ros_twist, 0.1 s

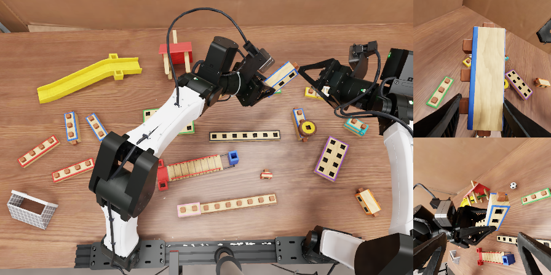R 375 -213 286, 61 62 -49, 0 -62 -79, 79. L 410 -131 198, 18 -86 -48, -89 -35 29, 43. Camera 27 32 872, 34 0 -94, -2 -100 -1

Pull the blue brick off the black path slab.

right_twist: {linear: {x: 0.000, y: 0.000, z: 0.000}, angular: {x: 0.00, y: 0.00, z: 0.00}}
right_gripper: {position: 0.078}
left_twist: {linear: {x: 0.001, y: 0.000, z: 0.011}, angular: {x: 0.00, y: 0.00, z: 0.00}}
left_gripper: {position: 0.000}
